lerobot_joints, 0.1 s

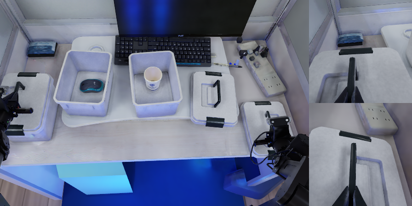R joints -42 94 30 33 -29 -34, 342 -494 15, 86 -13 -49, 1 -96 27, 7. L joints 30 87 48 24 29 9, 436 446 134, 95 -2 -30, -2 -100 -1, 7. Camera 1 -3 863, 48 -4 -88, -3 -100 3
{"right_j1.pos": -41.7, "right_j2.pos": 94.2, "right_j3.pos": 29.7, "right_j4.pos": 33.0, "right_j5.pos": -29.1, "right_j6.pos": -33.8, "right_grip.pos": 8, "left_j1.pos": 29.9, "left_j2.pos": 87.2, "left_j3.pos": 47.7, "left_j4.pos": 23.6, "left_j5.pos": 28.8, "left_j6.pos": 9.4, "left_grip.pos": 8}

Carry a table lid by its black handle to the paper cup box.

{"right_j1.pos": -41.8, "right_j2.pos": 87.9, "right_j3.pos": 31.8, "right_j4.pos": 25.0, "right_j5.pos": -29.2, "right_j6.pos": -33.8, "right_grip.pos": 0, "left_j1.pos": 30.2, "left_j2.pos": 87.8, "left_j3.pos": 48.5, "left_j4.pos": 22.2, "left_j5.pos": 28.8, "left_j6.pos": 9.0, "left_grip.pos": 0}
